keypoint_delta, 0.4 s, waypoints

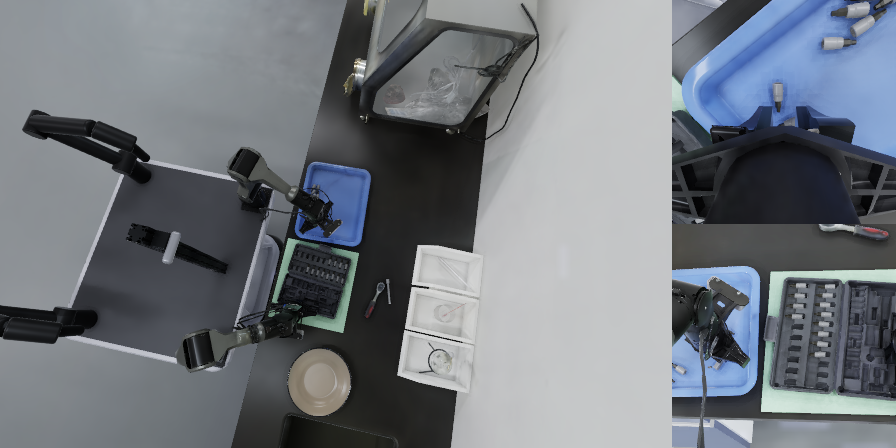R -127 1307 40, 10 94 34, 99 -5 -15, 0. L -57 1290 352, 2 100 5, 70 -5 71, 21. Camera 1337, 1 97 26, 100 -1 0

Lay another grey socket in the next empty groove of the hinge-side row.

R499510500496501498496502498 L501534501468500517463496509
